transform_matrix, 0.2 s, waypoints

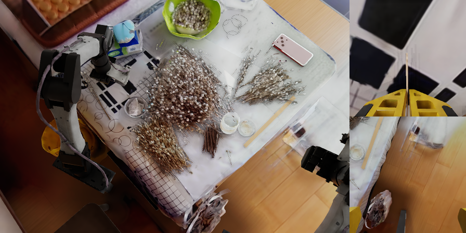R 274 -353 309, 43 1 -90, 0 -100 -1, 94. L 342 420 17, 0 0 -100, -99 -13 0, 1. Camera -59 -77 1088, 33 17 -93, 45 -89 0
right matrix: 0.903 0.001 0.431 0.274 -0.003 -1.000 0.008 -0.353 0.431 -0.008 -0.903 0.309; gripper: 0.094
left matrix: 0.135 -0.991 -0.003 0.342 -0.991 -0.135 0.003 0.420 -0.003 0.003 -1.000 0.017; gripper: 0.001

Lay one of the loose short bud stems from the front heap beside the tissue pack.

right matrix: 0.902 0.001 0.431 0.274 -0.002 -1.000 0.008 -0.353 0.431 -0.008 -0.902 0.309
left matrix: 0.128 -0.992 -0.021 0.337 -0.992 -0.128 -0.002 0.419 -0.001 0.021 -1.000 0.011; gripper: 0.000
